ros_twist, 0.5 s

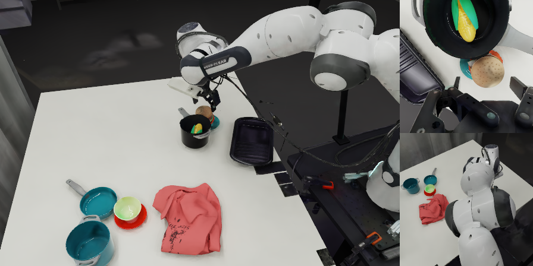R 423 -546 89, -18 -1 -98, 47 -88 -8, 88. Camera 786 352 866, -26 -68 -69, -93 36 0

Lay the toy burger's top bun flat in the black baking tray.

twist: {linear: {x: -0.006, y: -0.002, z: -0.031}, angular: {x: 0.02, y: 0.01, z: 0.00}}
gripper: {position: 0.088}
